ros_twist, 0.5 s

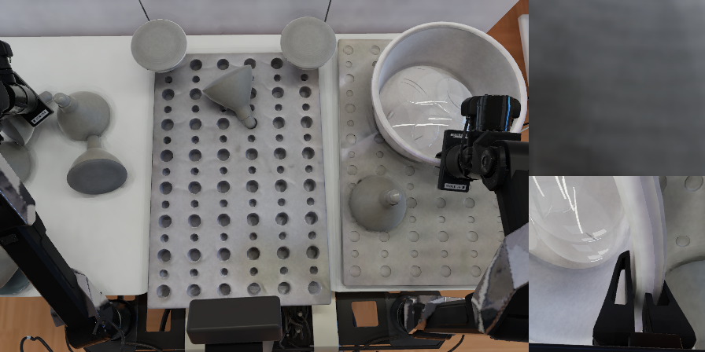R 305 -357 115, 25 -4 -97, -96 11 -25, 10. L 476 484 32, 35 20 -92, 69 61 39, 47. Camera 126 -9 868, 20 -1 -98, -2 -100 1

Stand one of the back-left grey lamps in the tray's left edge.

right_twist: {linear: {x: 0.000, y: 0.000, z: -0.001}, angular: {x: 0.00, y: 0.00, z: 0.00}}
right_gripper: {position: 0.000}
left_twist: {linear: {x: 0.001, y: 0.000, z: 0.002}, angular: {x: 0.00, y: -0.01, z: 0.01}}
left_gripper: {position: 0.000}
